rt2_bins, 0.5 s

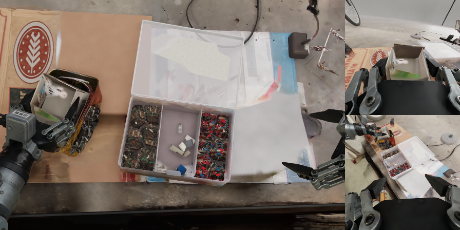R 468 -257 225, 38 55 -74, 82 -57 0, 101. L 589 169 108, 91 -33 -26, -31 -94 10, 82. Camera 292 2 849, 33 -8 -94, -1 -100 8

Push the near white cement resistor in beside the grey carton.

0 128 128 128 128 128 128 1 128 128 129 128 128 128 0
